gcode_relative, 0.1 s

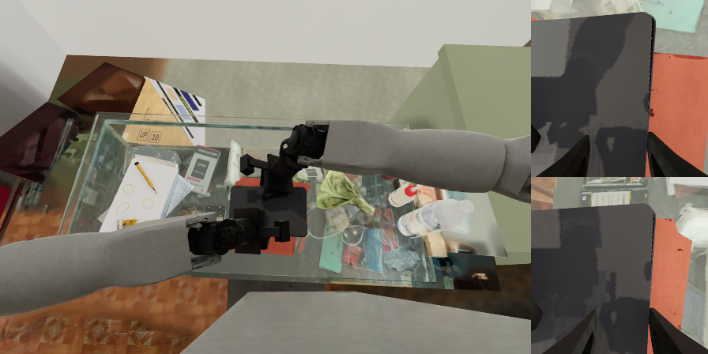R 379 59 26, -23 45 -86, 97 3 -24, 41. L 280 58 27, 24 -49 -84, -97 -4 -25, 44. Base. Head 0 69. Camera 161 59 702, 36 0 -93, -1 -100 0

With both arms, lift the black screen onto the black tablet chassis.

T1 G91 G1 X-1.2 Y0.5 Z2.8 A0.1 B0.2 C0.1 S40.3
T2 G91 G1 X2.2 Y-0.2 Z0.0 A-0.3 B-0.7 C0.0 S43.7
